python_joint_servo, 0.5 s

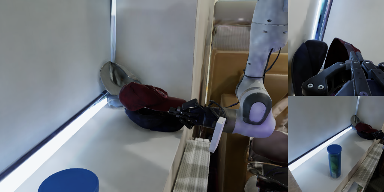R joints -53 45 -3 -128 117 85 -99, 502 -307 101, 98 16 10, -14 25 96, 3. Camera 313 509 420, 33 -89 -30, -94 -35 0
arm.servo_j([-0.926, 0.789, -0.055, -2.241, 2.038, 1.485, -1.731])
arm.gripper.move(0.003)

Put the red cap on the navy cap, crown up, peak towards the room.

arm.servo_j([-0.930, 0.819, -0.067, -2.207, 1.995, 1.457, -1.726])
arm.gripper.move(0.000)
